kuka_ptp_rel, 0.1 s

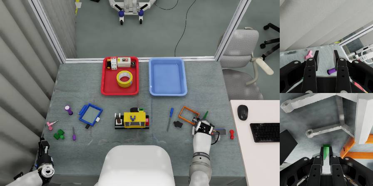R joints -30 -11 -6 -44 -106 -11 -38, 509 -422 18, 54 -26 -80, 45 89 1, 13. L joints -2 75 -60 -103 47 -11 62, 324 499 165, 87 42 -25, 44 -45 77, 31. Camera -14 -23 1292, 49 0 -87, 1 -100 0

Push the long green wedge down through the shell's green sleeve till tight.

R: PTP_REL {A1 0.52, A2 -0.11, A3 0.03, A4 -2.12, A5 0.08, A6 -0.44, A7 -1.56}
R: GRIP(0.0)
L: GRIP(30.8)
